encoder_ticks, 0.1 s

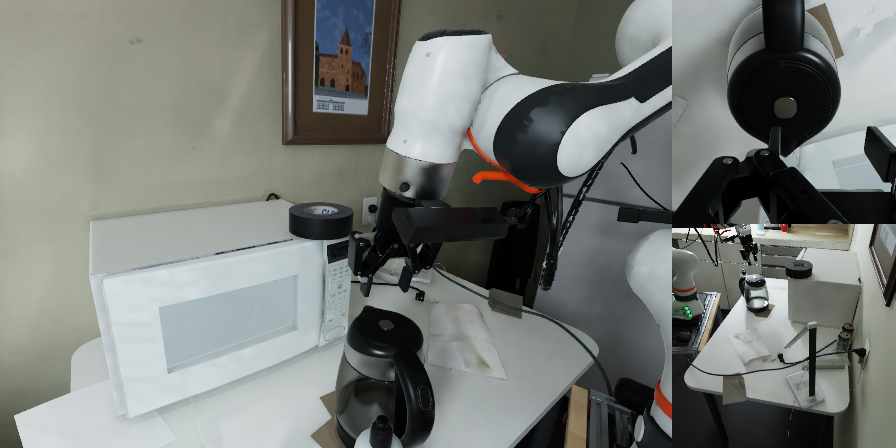R joints 65 -34 -39 -149 -39 123 83, 401 136 310, 20 -7 -98, 54 84 5, 65. Camera 191 545 551, 58 -76 -30, -79 -61 4
2791,1661,1599,356,1603,3446,2994,65

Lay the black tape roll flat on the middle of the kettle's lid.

2822,1711,1538,429,1658,3411,2860,64
